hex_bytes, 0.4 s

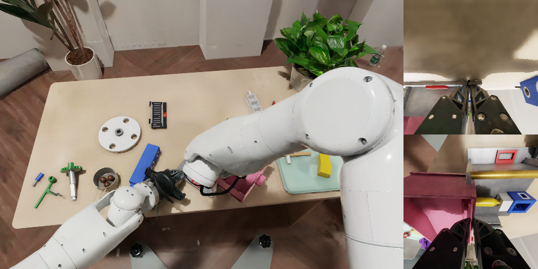R 88 722 363, 30 87 40, -80 0 60, 3. L -68 799 359, 49 57 66, -80 0 59, 0. Camera 816, 0 85 53, 100 0 0

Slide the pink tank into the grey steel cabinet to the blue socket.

7E37AF8188078007D3FFF8047FD7FB800800800FFF
